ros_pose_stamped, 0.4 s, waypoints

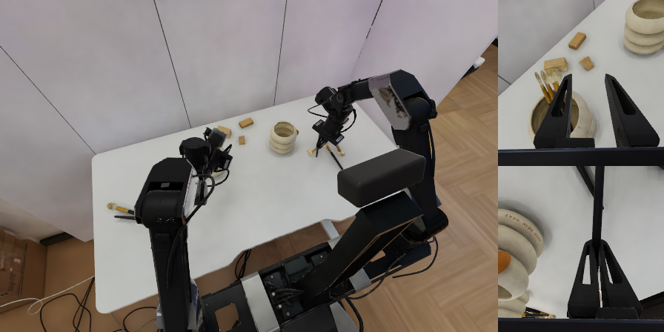R 393 -272 76, 5 15 -99, -91 -39 -11, 7. L 447 83 181, 68 -65 -33, -72 -66 -20, 35. Camera -44 193 802, 51 -21 -83, -37 -93 0
right_pose: {position: {x: 0.3928, y: -0.2717, z: 0.0759}, orientation: {x: -0.834, y: 0.546, z: 0.022, w: 0.078}}
right_gripper: {position: 0.0070}
left_pose: {position: {x: 0.4465, y: 0.0825, z: 0.1811}, orientation: {x: 0.722, y: -0.382, z: 0.556, w: 0.155}}
left_gripper: {position: 0.0345}

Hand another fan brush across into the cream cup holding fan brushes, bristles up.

right_pose: {position: {x: 0.3824, y: -0.2005, z: 0.1044}, orientation: {x: -0.871, y: 0.418, z: 0.126, w: 0.225}}
right_gripper: {position: 0.0000}
left_pose: {position: {x: 0.4010, y: 0.0224, z: 0.1864}, orientation: {x: 0.565, y: -0.520, z: 0.612, w: 0.188}}
left_gripper: {position: 0.0356}
